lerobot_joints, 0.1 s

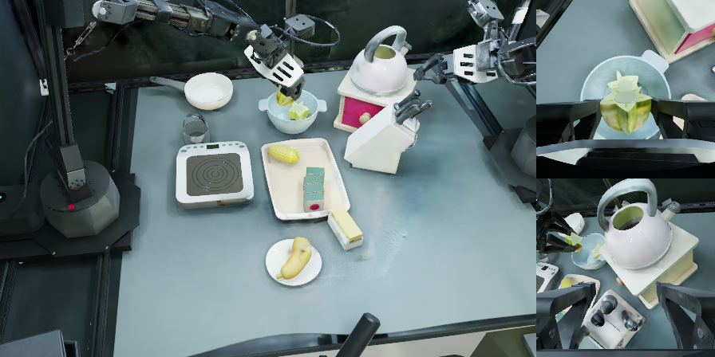R joints 14 -39 57 -61 60 121, 104 -218 197, 65 51 -57, 34 -86 -37, 62. L joints 26 11 17 6 30 -9, 223 37 103, 26 -45 -86, -87 -50 0, 45. Camera -663 212 786, 67 -10 -73, -14 -99 0
{"right_j1.pos": 13.7, "right_j2.pos": -39.2, "right_j3.pos": 57.5, "right_j4.pos": -60.7, "right_j5.pos": 60.5, "right_j6.pos": 120.9, "right_grip.pos": 100, "left_j1.pos": 26.0, "left_j2.pos": 11.5, "left_j3.pos": 17.3, "left_j4.pos": 5.6, "left_j5.pos": 30.0, "left_j6.pos": -8.7, "left_grip.pos": 72}

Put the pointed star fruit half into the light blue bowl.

{"right_j1.pos": 13.7, "right_j2.pos": -39.2, "right_j3.pos": 57.5, "right_j4.pos": -60.7, "right_j5.pos": 60.5, "right_j6.pos": 120.9, "right_grip.pos": 100, "left_j1.pos": 26.0, "left_j2.pos": 13.7, "left_j3.pos": 20.4, "left_j4.pos": 6.7, "left_j5.pos": 25.2, "left_j6.pos": -9.8, "left_grip.pos": 0}
